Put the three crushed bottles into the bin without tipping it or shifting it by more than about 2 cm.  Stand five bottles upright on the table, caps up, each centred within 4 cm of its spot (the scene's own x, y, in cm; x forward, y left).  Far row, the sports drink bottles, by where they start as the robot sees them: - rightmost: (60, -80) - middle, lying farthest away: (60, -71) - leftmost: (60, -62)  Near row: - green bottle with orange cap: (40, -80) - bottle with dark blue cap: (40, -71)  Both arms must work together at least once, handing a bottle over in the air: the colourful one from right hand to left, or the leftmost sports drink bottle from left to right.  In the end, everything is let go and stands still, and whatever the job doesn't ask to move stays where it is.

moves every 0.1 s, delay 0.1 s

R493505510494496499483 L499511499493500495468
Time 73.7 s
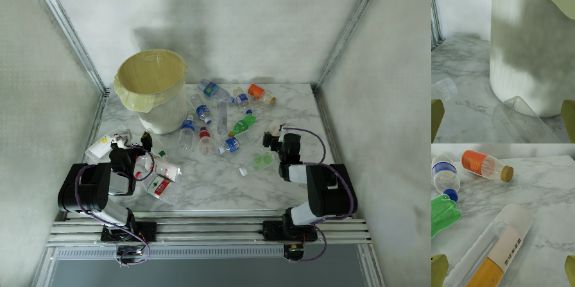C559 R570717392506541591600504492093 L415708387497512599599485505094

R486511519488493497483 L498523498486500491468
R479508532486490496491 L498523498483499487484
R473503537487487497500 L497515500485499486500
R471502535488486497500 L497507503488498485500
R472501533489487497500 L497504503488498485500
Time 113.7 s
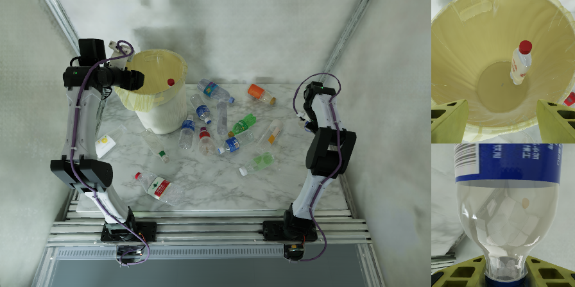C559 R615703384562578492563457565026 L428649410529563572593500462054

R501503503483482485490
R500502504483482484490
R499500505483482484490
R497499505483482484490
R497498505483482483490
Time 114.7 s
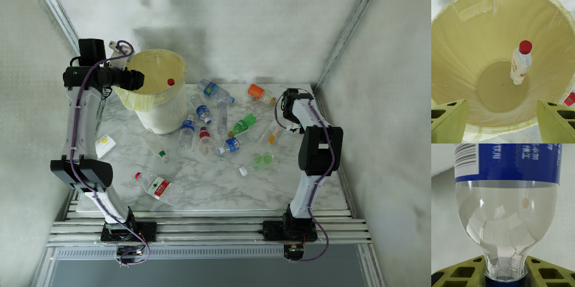C559 R609699387587550500516473595026 L428649410529563572593500462054

R487488507482484482490
R485487508484485481490
R484488507484485481490
R486498506487488484490
R489506505490491487490
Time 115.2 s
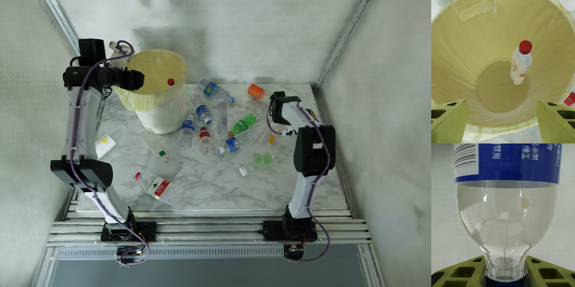C559 R603696391593534510494489599026 L428649410529563572593500462054

R493510503494494490490
R497513501495496492490
R498514500495497494490
R499514499496498495490
R499513499496498496490
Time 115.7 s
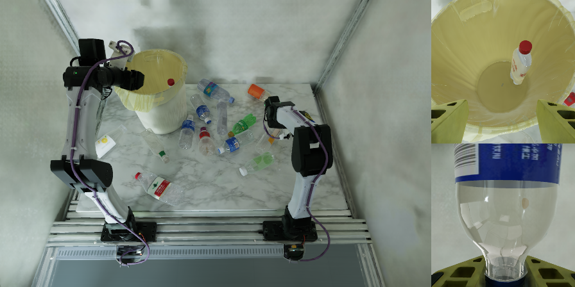C559 R601699392595530512489493599026 L428649410529563572593500462054

R499512498496498496490
R499512498496498496490
R499513498496499496490
R499511498496499496490
R499508498496499497490
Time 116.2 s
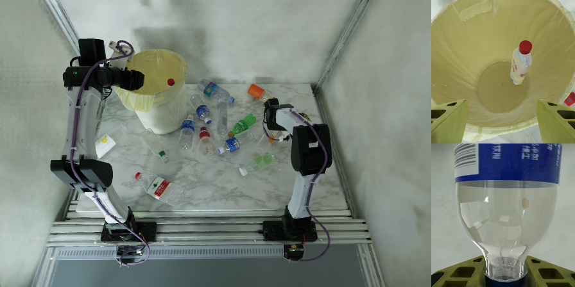C559 R601702392595529512489495599026 L428649410529563572593500462054

R499504497497499497490
R499503497498499497490
R499503497498499497490
R499503497498499497490
R499503498498499497490
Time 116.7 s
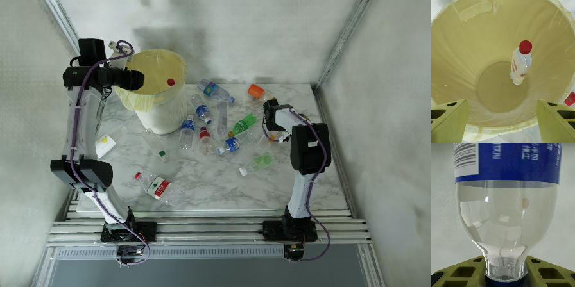C559 R601703391595528512488496599026 L428649410529563572593500462054

R499502499
hold
hold
R500502500
R500502500
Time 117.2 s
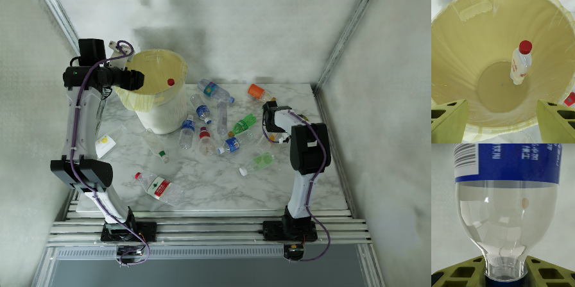C559 R601703391596526513488497599026 L428649410529563572593500462054

hold
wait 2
R500498500499500501536
R500494500499500501536
R500494500499500501529
R500494500
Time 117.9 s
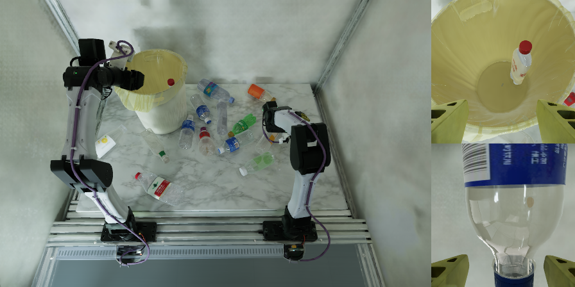C559 R601703391596526513488497599061 L428649410529563572593500462054

R500488498498500501500
R500481496497500501500
R498469497498500503500
R497458499501500505500
R488454497505499513500
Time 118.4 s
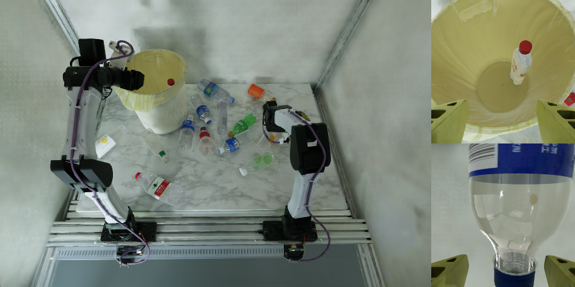C559 R601700392596526512488500599061 L428649410529563572593500462054

R481455491508499521500
R475463487510499527500
R473472486511501530500
R473486488510502532500
R472494490510503533500
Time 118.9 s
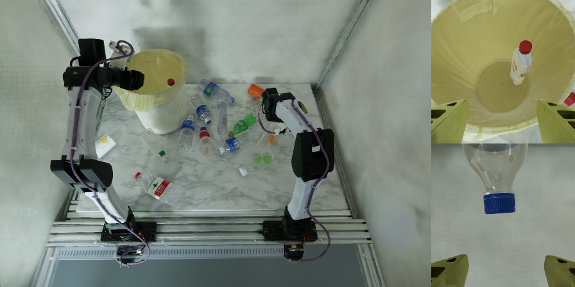C559 R593690392587547517487489598061 L428649410529563572593500462054

R471498494510505533500
R470497498512506534500
R469497503513506534500
R468501505512507534500
R467503509512507534500
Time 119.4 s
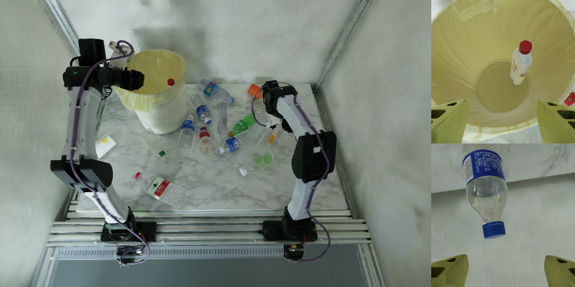C559 R584694393568571519497476597061 L428649410529563572593500462054

R466504514512508535500
R466508518511508535500
R465512524511508535500
R466515528510509535500
R465514532511509535500
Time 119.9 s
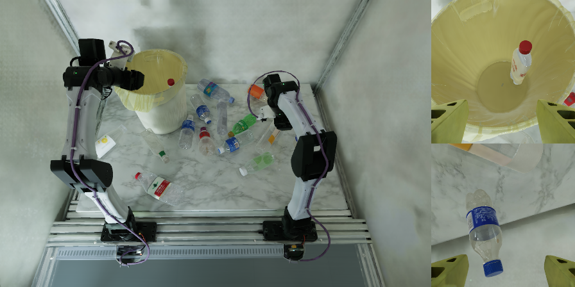C559 R573700399540589522515470594061 L428649410529563572593500462054

R463510536512509536500
R462507538512509536500
R462505541512508536500
R462505542512508536500
R462504542512508537500
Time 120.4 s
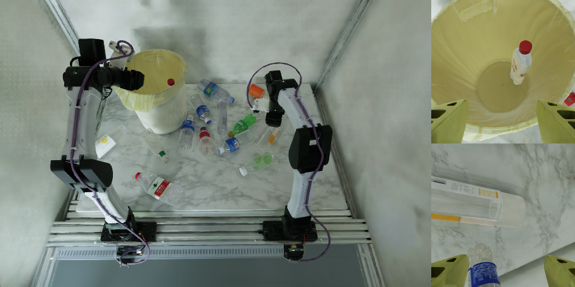C559 R564708408516595525531471590061 L428649410529563572593500462054

R462502544512508537500
R462498546512507537500
R461495548513506537500
R462493547512506538500
R463492547512505538500
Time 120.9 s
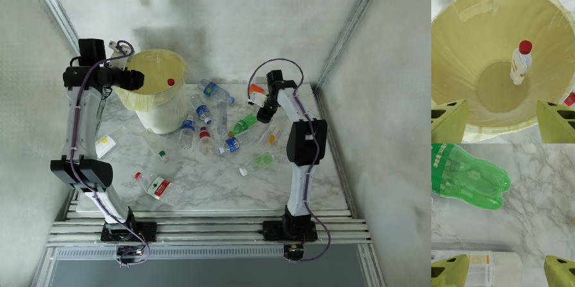C559 R554716420487594531548478585061 L428649410529563572593500462054

R464490547512505538500
R465487547512504538500
R466484546512503539500
R468481546512502539500
R471479544511501539500
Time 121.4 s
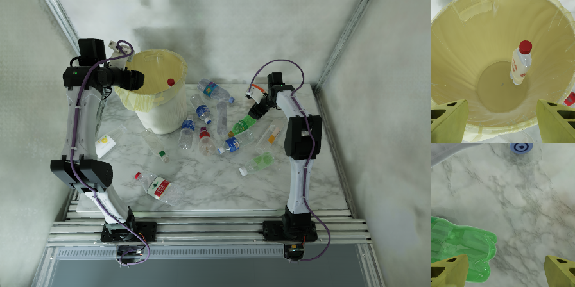C559 R545724432459583538559492580061 L428649410529563572593500462054

R473477542511500538500
R478473533510499530500
R480474527509498525500
R481474524509498522500
R483476523508497520500
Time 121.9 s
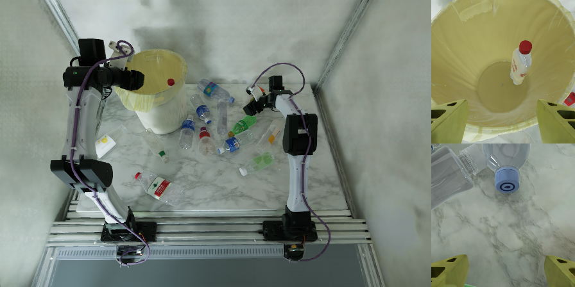C559 R539727441441568543563505578061 L428649410529563572593500462054

R484480519507497516500
R485480516506497513500
R486479513506497511500
R486478513506497511500
R487478512506496510500
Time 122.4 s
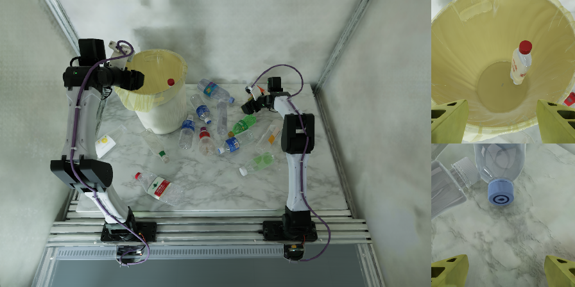C559 R538730444438565544564509576061 L428649410529563572593500462054

R485480512506496510500
R483481511506496509500
R484479509506496509500
R485477508506495509500
R488475509507496509500
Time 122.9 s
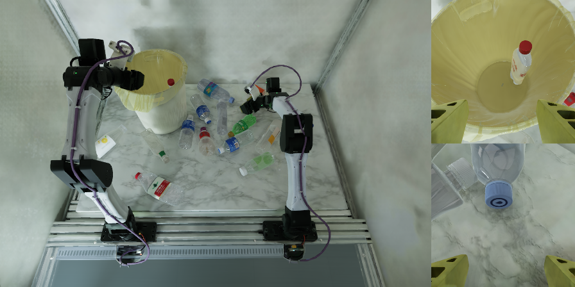C559 R536731445438565544564510577061 L428649410529563572593500462054

R490475509506496509500
R490476508506496509500
R490477508506496509500
R491480506505496508500
R493485503503497506500
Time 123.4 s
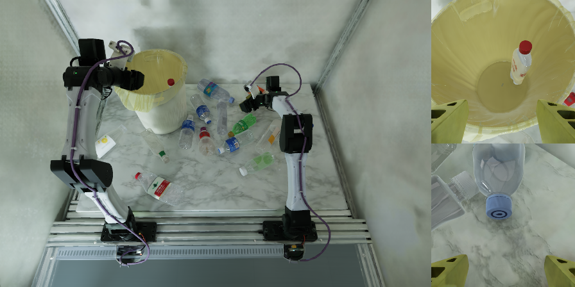C559 R534727447434560545562509578061 L428649410529563572593500462054

R495491501502498504500
R498497499
hold
R500502498
R501503498
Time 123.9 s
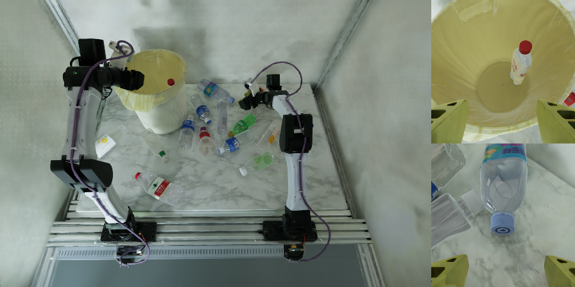C559 R533724448431556546560510579061 L428649410529563572593500462054

R501503498
R501503498
R501503498
R501503498
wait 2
R501498501
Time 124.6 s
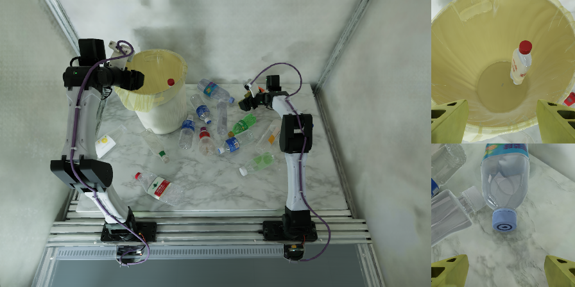C559 R533726447431557545560511579061 L428649410529563572593500462054

R501497501
R501497501
R501497501
R501497501
R501497501
R492503509502502502487
R484509516504503503487
R484510516504503503493
R482517513
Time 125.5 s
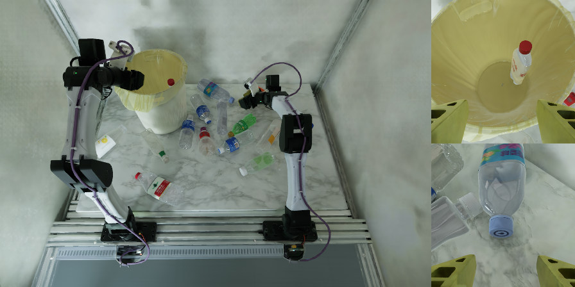C559 R531726450431554548561509578049 L428649410529563572593500462054

R484520510499501501500
R487516511
R489512511
R490510510
R489510510
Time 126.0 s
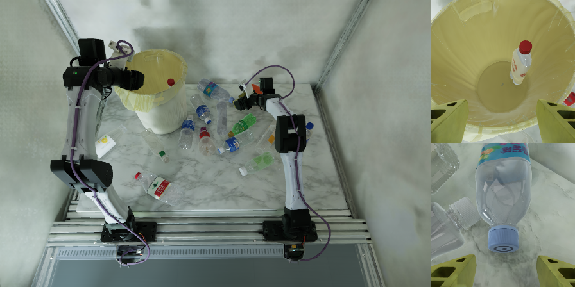C559 R526730452430554548562511578049 L428649410529563572593500462054

R489511509
R489513508
R492512506
R492511506
R492511506
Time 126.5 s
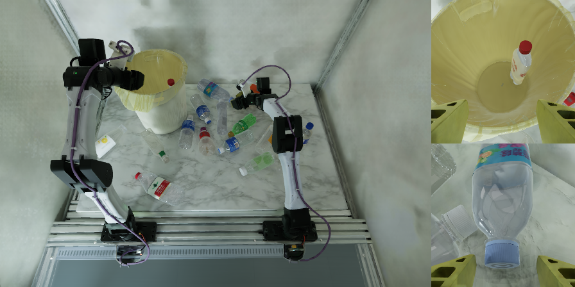C559 R524732454430553548562510578049 L428649410529563572593500462054

R493510505
R492512505
R492513504
R493512504
R495513501
